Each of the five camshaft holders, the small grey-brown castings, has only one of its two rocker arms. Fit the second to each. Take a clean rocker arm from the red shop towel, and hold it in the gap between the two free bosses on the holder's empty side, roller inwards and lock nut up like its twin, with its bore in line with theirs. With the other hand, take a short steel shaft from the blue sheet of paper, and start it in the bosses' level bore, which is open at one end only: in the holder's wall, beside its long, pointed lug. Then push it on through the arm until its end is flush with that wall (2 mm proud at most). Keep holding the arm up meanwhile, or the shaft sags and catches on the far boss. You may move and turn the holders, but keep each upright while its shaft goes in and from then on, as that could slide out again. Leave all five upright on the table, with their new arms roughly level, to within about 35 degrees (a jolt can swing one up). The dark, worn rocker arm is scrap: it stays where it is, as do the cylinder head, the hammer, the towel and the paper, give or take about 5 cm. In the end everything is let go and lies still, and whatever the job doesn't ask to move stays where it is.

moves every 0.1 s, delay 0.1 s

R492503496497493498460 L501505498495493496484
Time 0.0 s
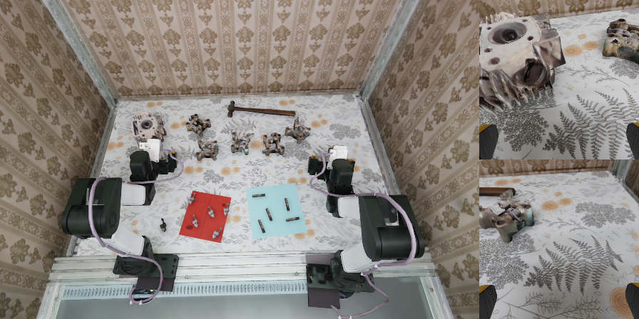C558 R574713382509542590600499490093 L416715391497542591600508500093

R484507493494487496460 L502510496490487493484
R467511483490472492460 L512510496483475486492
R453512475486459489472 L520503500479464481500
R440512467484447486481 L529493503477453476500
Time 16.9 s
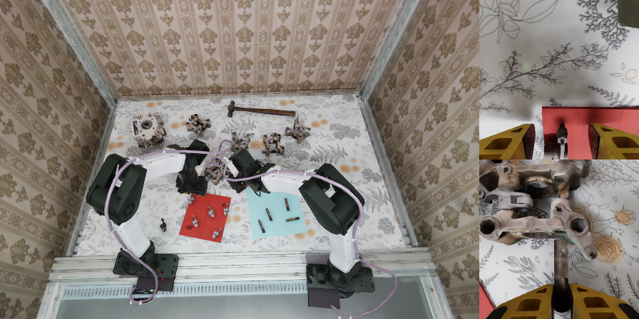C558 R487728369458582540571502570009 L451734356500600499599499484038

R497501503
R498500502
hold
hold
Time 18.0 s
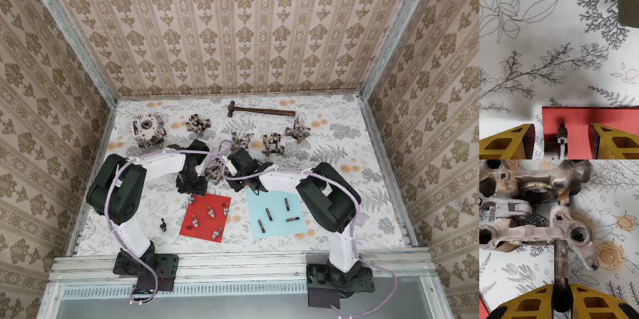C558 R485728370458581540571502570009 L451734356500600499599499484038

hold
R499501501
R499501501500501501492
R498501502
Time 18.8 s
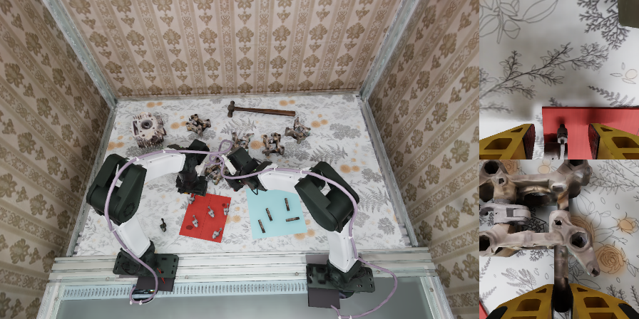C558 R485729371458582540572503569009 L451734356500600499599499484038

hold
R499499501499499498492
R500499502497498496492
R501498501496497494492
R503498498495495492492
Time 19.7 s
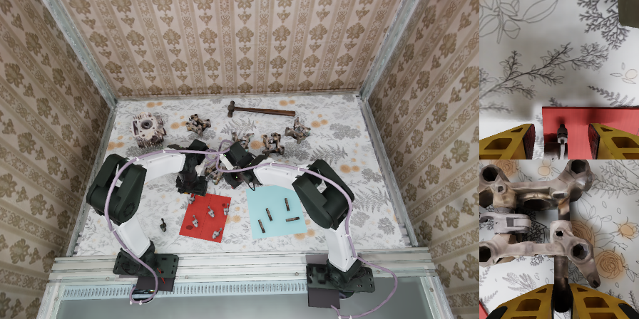C558 R484728372462585536571502570009 L451734356500600499599499484038

R503500497500497498492
R503500498500497498492
R503500498500497498492
R503500498
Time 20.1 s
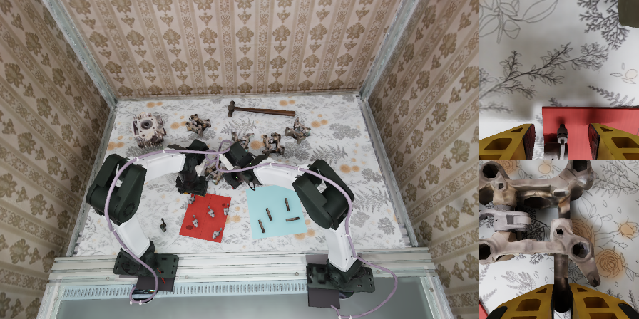C558 R484728372463586536570501571009 L451734356500600499599499484038

R502500497
R502500497
R502500497
R502500497
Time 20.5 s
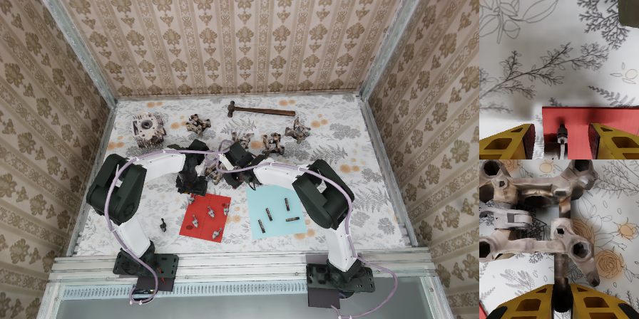C558 R484728372463586536569500572009 L451734356500600499599499484038

R501500497
R501500497
R501500498
hold
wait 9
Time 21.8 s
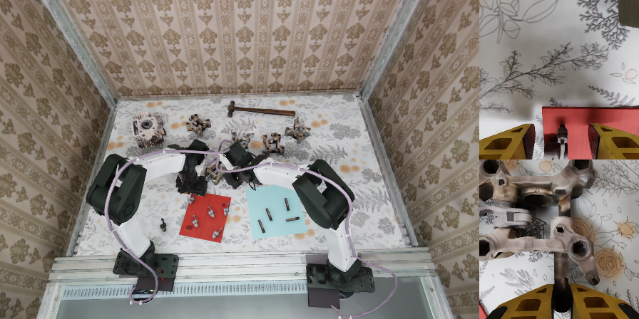C558 R484728372463586535569500572009 L451734356500600499599499484038

R498500501
R497501503
R495501505
R493501507
R493502506
R493502507
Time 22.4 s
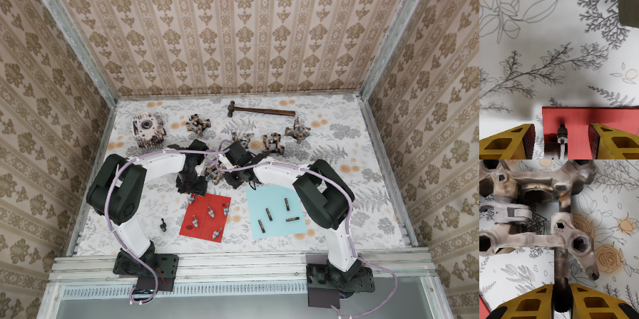C558 R485728371465587534569500572009 L451734356500600499599499484038

R492503508502501502492
R492503508502501503492
R492503509503501503492
R493503509503500502492
R492502508503500502492
R493502508503500503492
R494502507502500502492
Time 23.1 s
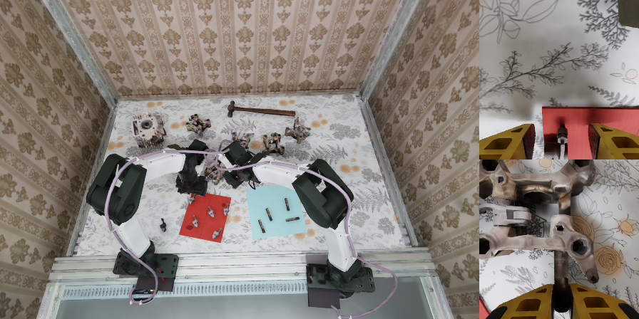C558 R484728372464587534569500572009 L451734356500600499599499484038

R496502506
R496501504
R498501502
hold
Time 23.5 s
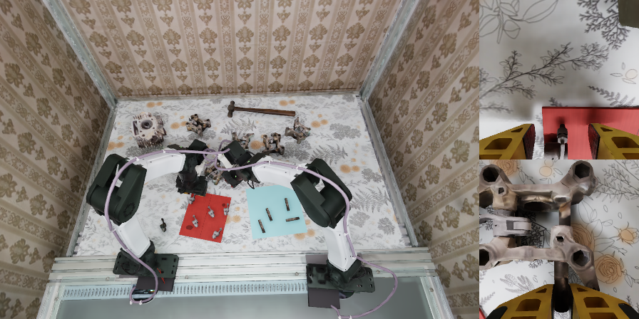C558 R483728373463586535569500572009 L451734356500600499599499484038

hold
hold
hold
R500500500500501500514 L500500500500500500461
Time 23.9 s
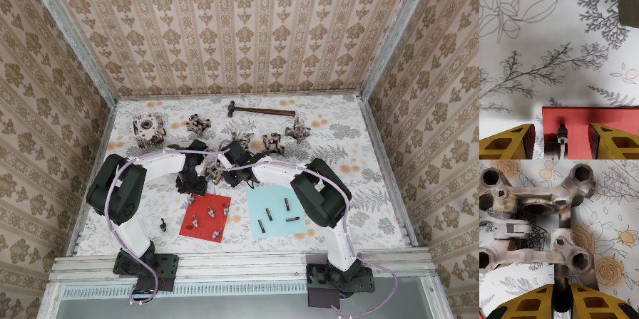C558 R483728373463586535569500572009 L451734356500600499599499484038

R500500500500500500505 L500500500500500500461
L499498500500500500484
R502500502 L499496499500500500495
R502497501 L499491498500500500495
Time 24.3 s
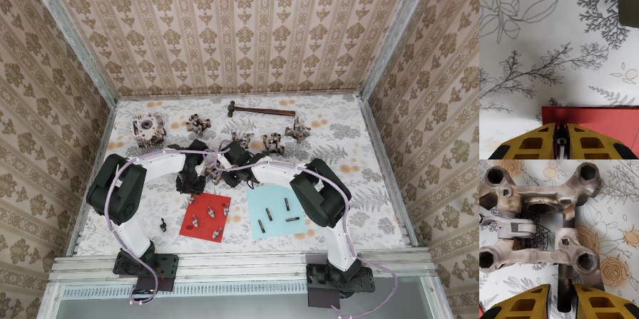C558 R482728373462586534569501573014 L451734356500600499599499484006

R503496501 L498486498499501500495
R505492498 L491477507500504500495
R507487496 L485467519502508498495
R506481498503502501500 L472464541505513496495
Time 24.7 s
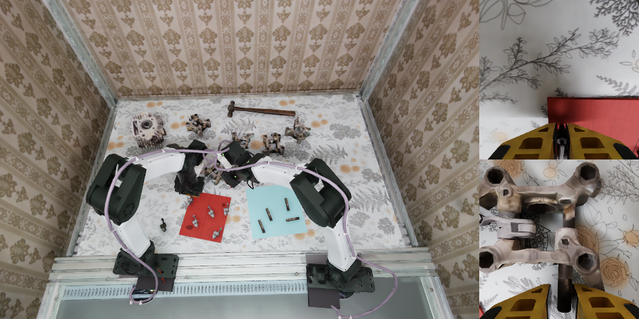C558 R482728373462586534569501573014 L448732356499600496599500484006

R506475499504503502500 L462467554507518495495
R509472498514508510500 L461470562507523495495
R511469497524514518500 L465475564506527496495
R515473494532520525500 L494475562505532495495
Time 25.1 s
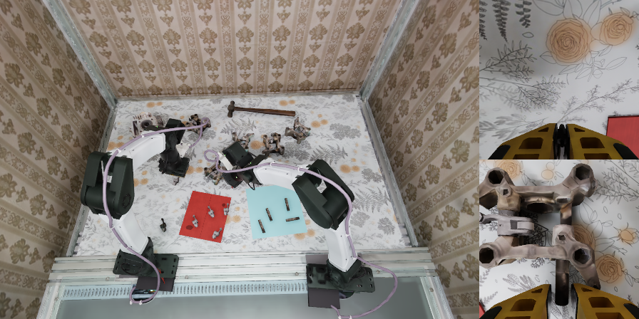C558 R488729369461581544573499568014 L433722378502600504595500470006

R508470497539523531500 L519472559506535494495
R500471502539522532500 L552472543507534493495
R496468508539522532500 L574474526506530493495
R493468515534519529500 L584480508504525494495
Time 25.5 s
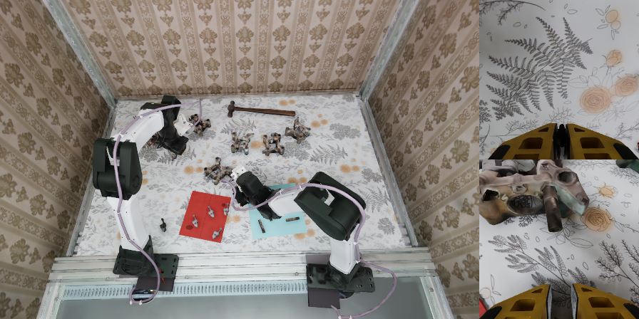C558 R491731365457559568582495557014 L441716393505599511584502446006

R498478511527517524500 L584483503503520494495
R502481507520513518500 L569495501502514494495
R502481504515510514500 L557505500502509494495
R502481502510507511500 L547511494501504494495
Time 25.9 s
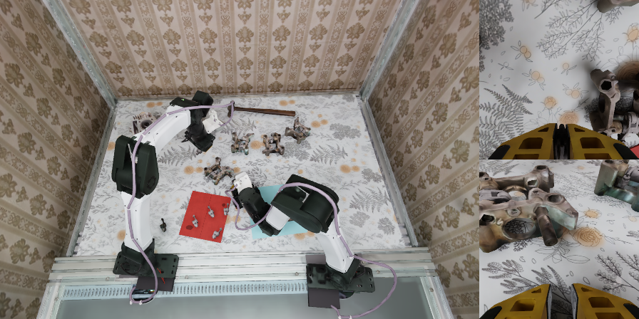C558 R490732367458538582589497546014 L465715392508599511571502430006

R502483500507505508500 L544511493501501494495
R503487499504504506500 L539508494502500494495
R504491497503503504500 L537509494502500495495
R504494496502502503500 L528508497502499495495
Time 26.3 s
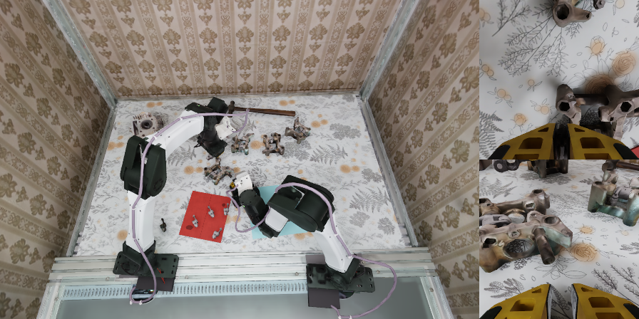C558 R489729368458533585590499544014 L473718389509599510570501428006

R504495496501502503500 L521506500501499495495
R503496497501502503500 L515503503502499496495
R501495499 L513501505502499496495
R500495500 L513501505502499496495
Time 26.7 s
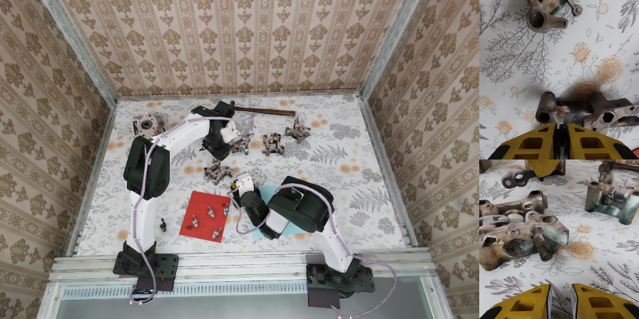C558 R490729367459532586590500543014 L475719387509599510570500429006

R500497500 L512500505502500496495
L512500505502500496495
L512499505503500496495
L511499504502500496495
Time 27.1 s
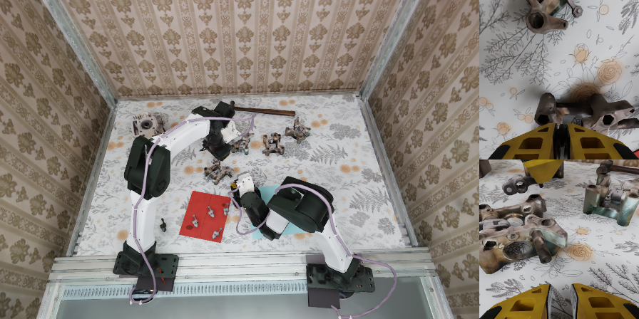C558 R490728367459531586591501542014 L476720388510599510571500429006

L509498503502500496495
L505499502
L503499501
hold
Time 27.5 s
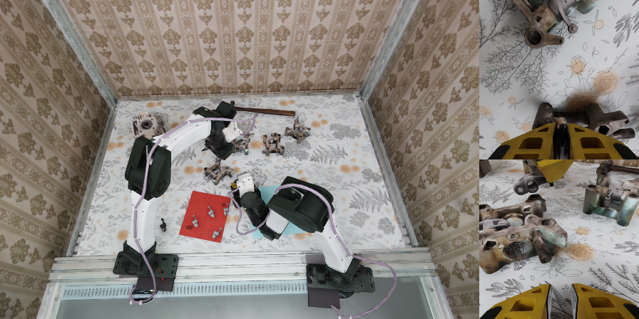C558 R490728367459531586591501542014 L478719389512598513571500429006

hold
hold
hold
hold
